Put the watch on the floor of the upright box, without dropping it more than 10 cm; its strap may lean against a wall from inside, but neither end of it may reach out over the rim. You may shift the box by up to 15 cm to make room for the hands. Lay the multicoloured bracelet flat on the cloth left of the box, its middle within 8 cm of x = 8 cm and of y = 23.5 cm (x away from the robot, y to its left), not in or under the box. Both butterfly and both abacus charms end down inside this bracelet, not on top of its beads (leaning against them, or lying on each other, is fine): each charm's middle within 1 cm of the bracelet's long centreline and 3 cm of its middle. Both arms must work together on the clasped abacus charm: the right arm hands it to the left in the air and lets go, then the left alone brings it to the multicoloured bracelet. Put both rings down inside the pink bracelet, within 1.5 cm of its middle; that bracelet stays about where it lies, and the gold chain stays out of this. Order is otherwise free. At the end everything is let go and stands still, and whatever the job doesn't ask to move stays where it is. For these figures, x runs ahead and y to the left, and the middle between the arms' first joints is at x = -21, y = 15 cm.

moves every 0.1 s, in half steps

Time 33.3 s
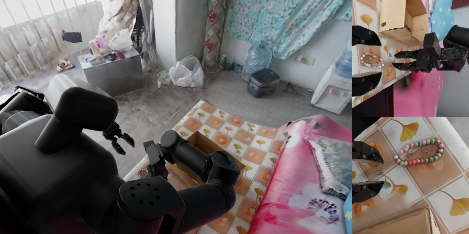C545 R477734371499600500594501534008e529641326 L444709403571534438435500424020e347636405

R416502577
R430510567e418514559
R443514554e425514544
R466518530
R479516517
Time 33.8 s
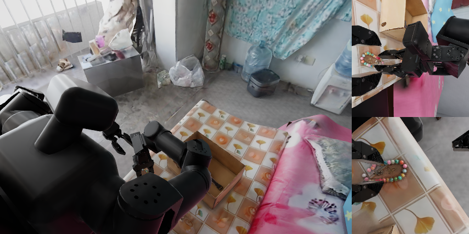C545 R462736383499600500594501534008e514643338 L444709403571534438435500424020e347636405

R497512508
R497504501
hold
hold
R499500497498500499519
R499500497498500499519
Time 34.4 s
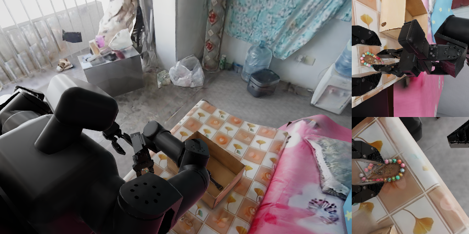C545 R461738384500600500594500534014e513644338 L444709403571534438435500424020e347636405

R507490490500524500517
R515478481500548500508
R525484462500558500500
R525490447501558503500
R532496433501558503500
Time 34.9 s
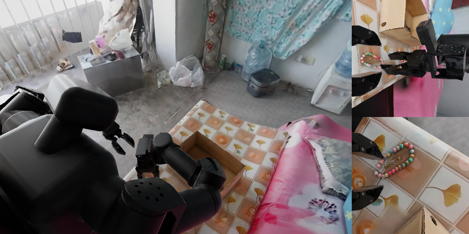C545 R469735376501600500600499491026e523651322 L444709403571534438435500424020e347636405

R534496429501558503500e559516400
R533498428501558503500e553506401
R538498427499558502500
R536500423499558502500
R537498429501558503500
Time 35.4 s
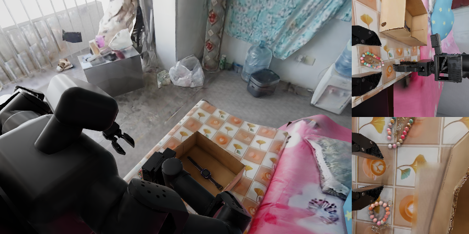C545 R479735360501600500584499446026e534654299 L444709403571534438435500424020e347636405

R534498429501558503500e523492407
R536500430499558502500e518486414
R528506442499556502500
R519512453499558502500
R515514467499560502500
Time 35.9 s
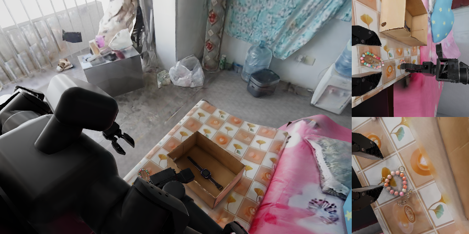C545 R488737345501600500540500409026e536653277 L444709403571534438435500424020e347636405

R510518471499558502500
R504512483499534502500
R498504492499510502500
hold
hold
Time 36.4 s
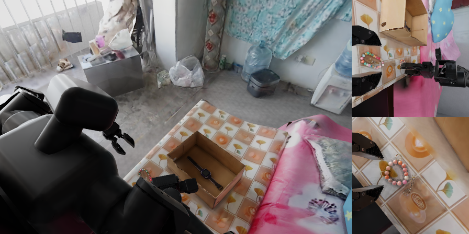C545 R489739342500600500522500402026e533655273 L444709403571534438435500424020e347636405

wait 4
R499506497500494500500
R499510497500486500500
R502512497498482499500
R504508498498488499500
R504508498500490500500
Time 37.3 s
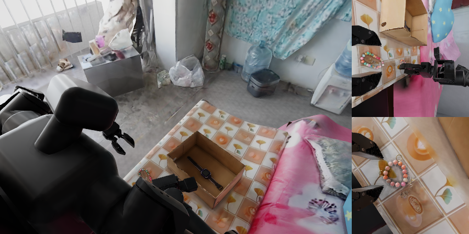C545 R489740342500600500531500405026e534654273 L444709403571534438435500424020e347636405

R502510497500490500500e516486513
R502508497500494500500e516486515
R503506499
R503508499
R500510500
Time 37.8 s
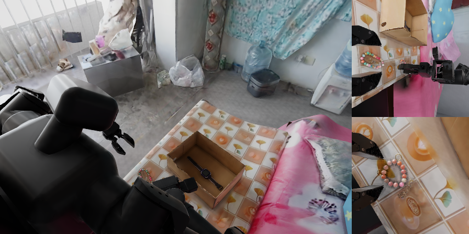C545 R489742342500600500534500406027e536652275 L444709403571534438435500424020e347636405

R500508500
R500500500
hold
R500498500
hold
R500500500500500500472
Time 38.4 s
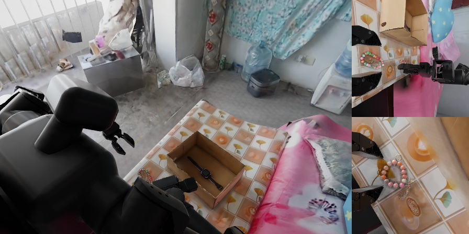C545 R489742342500600500534500406024e536652275 L444709403571534438435500424020e347636405

R500500500500500500472
R500500500500500500480
R500498500500500500489
R500498500500500500489
R498498499500500500489
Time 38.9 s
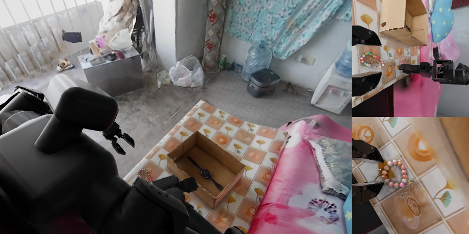C545 R489741342500600501534501406011e536652275 L444709403571534438435500424020e347636405

R497496498
R493494500
R493478500
R496464499
R499472502
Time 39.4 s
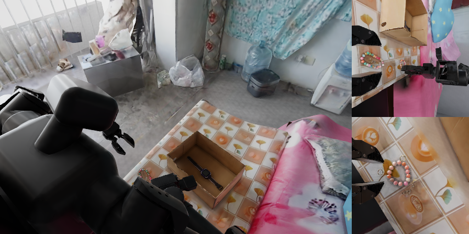C545 R488737341500600500534500406011e537651275 L444709403571534438435500424020e347636405

R502490504e508492505
Re507494507
hold
hold
hold
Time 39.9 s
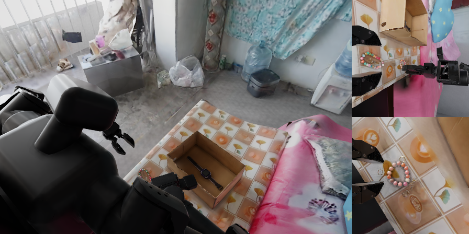C545 R489736342500600500534500406011e538650275 L444709403571534438435500424020e347636405

hold
R519500500
R538502501
R547504505
R543506504
R532508502
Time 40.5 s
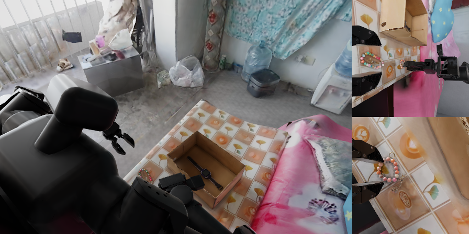C545 R496737342499600500534501406011e541646273 L444709403571534438435500424020e347636405

R525508502
R512506503e508490505
R508502503e507492507
hold
hold
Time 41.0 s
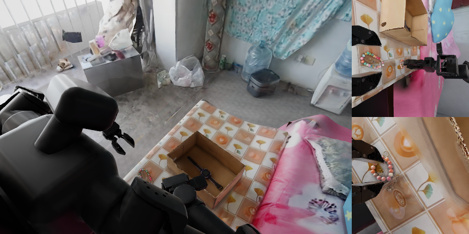C545 R498738342500600500534501406011e542644274 L444709403571534438435500424020e347636405

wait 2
R500500500500500500514
R500500500500500500508
R512492489500482500506
R523482477500464500500
R539484463500458500500
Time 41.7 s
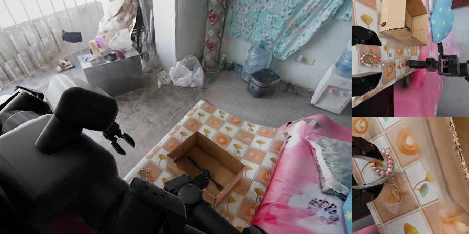C545 R502736339499600500549501413018e544640271 L444709403571534438435500424020e347636405

R543490456500456500500
R537504465499458497500
R526512479499458497500
R511510490500474500500
R507504497500492500500
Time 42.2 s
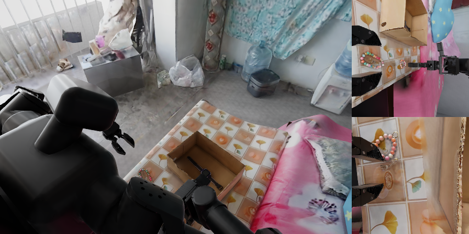C545 R508737332500600500573501431018e548633268 L444709403571534438435500424020e347636405

hold
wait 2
R502510497
R504520493
R502520494
R496516495
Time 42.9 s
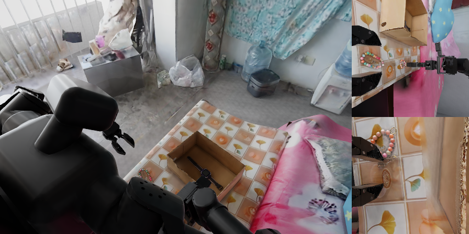C545 R508740332500600500573501431018e547633268 L444709403571534438435500424020e347636405

R505508492
R514504483
R521500478
R520500480
R512492489
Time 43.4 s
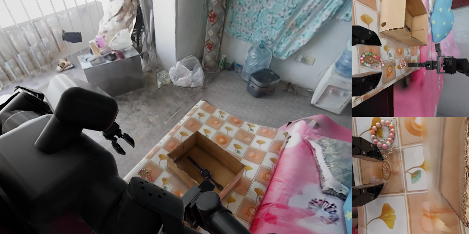C545 R512740328500600500573501431018e548631266 L444709403571534438435500424020e347636405

R503484495
R481484514
R466490530
R471494526
R489496510
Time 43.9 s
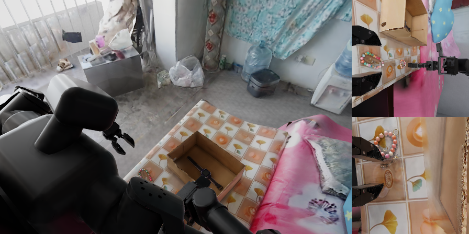C545 R508738331499600500573501432018e547633268 L444709403571534438435500424020e347636405

hold
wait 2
R501508503500502500500
R501518503498504499500
R501518503
R500514500
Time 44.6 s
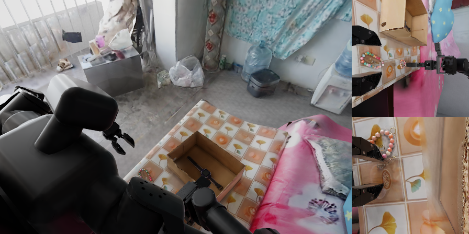C545 R508740332500600500572500430018e547634269 L444709403571534438435500424020e347636405

R501508498
R498506499
hold
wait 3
R508502488
R517502482
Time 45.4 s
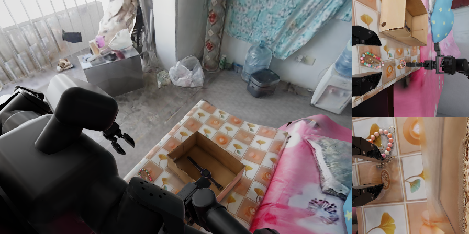C545 R509741332499600500572501430018e547634268 L444709403571534438435500424020e347636405

R524502475
R526502472
R519494479
R509486489
R485484512
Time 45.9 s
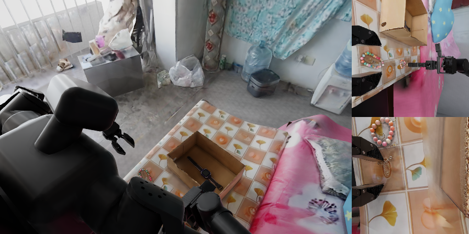C545 R512740327500600499572499430019e548631265 L444709403571534438435500424020e347636405

R468488531
R472492527
R491496511
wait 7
R500502500
R500508500500502500500
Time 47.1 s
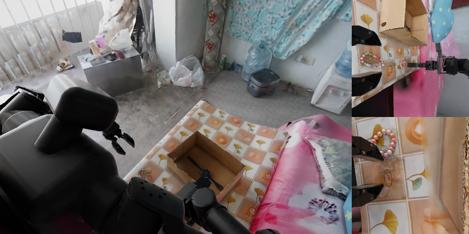C545 R508739331500600500572500430019e547633268 L444709403571534438435500424020e347636405

R499510502
R499512502
R498512499
R499512497
R498510496
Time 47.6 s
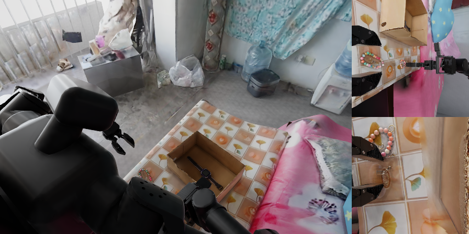C545 R509741331500600500571500430019e547634269 L444709403571534438435500424020e347636405

R498508499
R498508499
R500500500
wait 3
R500500500500500500481
R500500500500500500481
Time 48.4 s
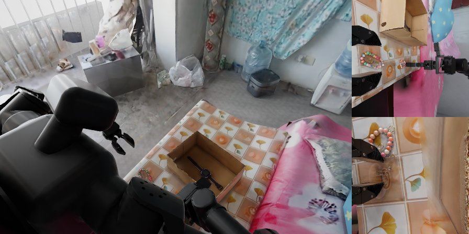C545 R508741332500600500571500430013e547634269 L444709403571534438435500424020e347636405

R500502500500500500487
R500502500500500500488
R500502500500500500488
R501502498500500500488
R501482498
R500462500
R498468503
R497486508
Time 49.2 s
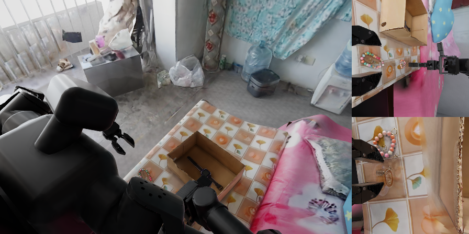C545 R509737331500600500571500430012e548632267 L444709403571534438435500424020e347636405

hold
hold
R492478516521482502490
R484458532539466502490
R479448532547460502490
R476448532546458504490
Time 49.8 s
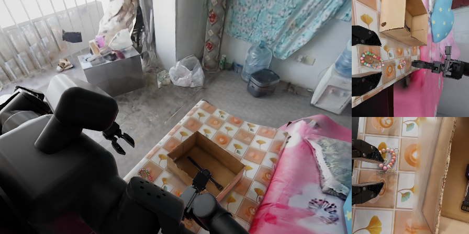C545 R507729338496596527585517450012e548625259 L444709403571534438435500424020e347636405

R476450530544458502490 L528494480
R477450531544460502490 L555488460
R474458533546460504490 L568482447
R473464537546460504490 L569480450
R469474544544460502490 L567480448
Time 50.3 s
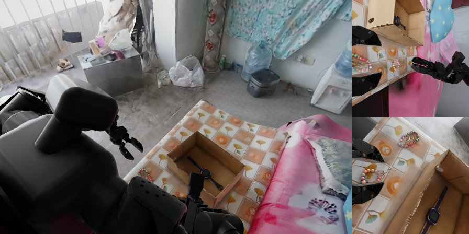C545 R501717349478577560595530496012e546617250 L457706393571534439435499424020e348637405

R470482550544462502490 L569480450
R468486553546462504490 L569480450
R469488554546460504490 L569480450
R472490553544460502490 L565480452
R474490555545462501490 L564482453
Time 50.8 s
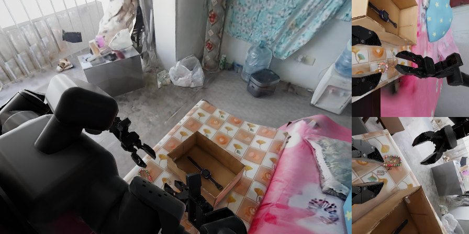C545 R492712364451547573587524543012e546626256 L473703381571534439435499424020e353641406

R476490551545462501490e488574540 L553486463
R478492548545460501490e481580547 L541490470
R490490541547462502490 L522496485
R494492532547462502490 L509496494
R503502517526480500490
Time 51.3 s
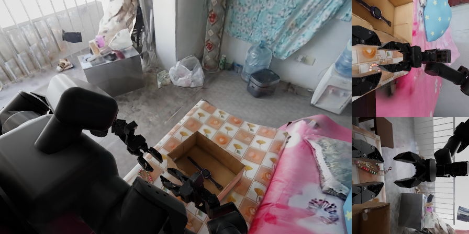C545 R486708373426518565566501575012e542643268 L480701376571534438435500424020e357645406

R510508507507496497490
R504504498
hold
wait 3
L510506492
L521512483
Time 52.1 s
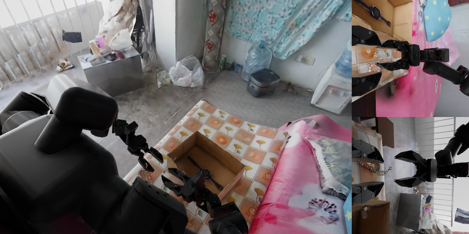C545 R487709373425518564565500576012e541645270 L482702375571534439435500424020e358645406

L523512479
L519514482
L511510490499500502481
L503506495499500502481
L499504502502500501487
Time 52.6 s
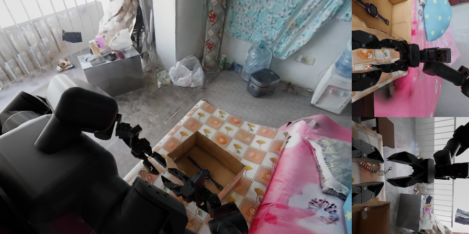C545 R486709373425518564565500576012e541645270 L485703372571534438435500424009e361648405

L498504499500500500492
L498504499500500500492
L498504499499500502492
L498504499
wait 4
R502498501502500501515
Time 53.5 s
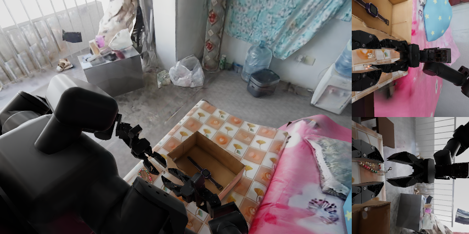C545 R487709373425518564565500576012e541644269 L485703372571534438435500424009e361648405

R502498501502500501515
R515496488500502500513
R527500470498500499506
R525516462479508489496 L482506510518500517494
R518530462458518477500 L460516517535502535494
